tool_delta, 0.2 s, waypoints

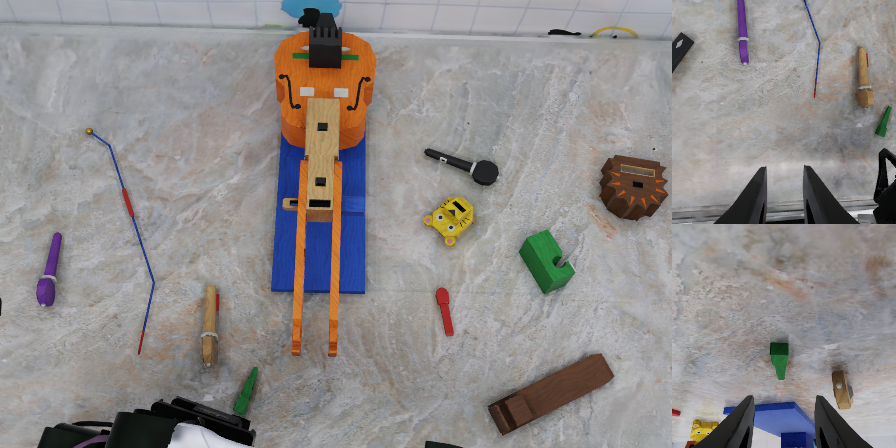R -103 779 172, 15 87 48, -95 0 30, 32. L -296 604 231, 12 94 33, 99 -12 0, 18. Camera 841, 2 88 47, 100 -2 0

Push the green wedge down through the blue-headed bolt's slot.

R500498500500500500501 L500500500500500500499
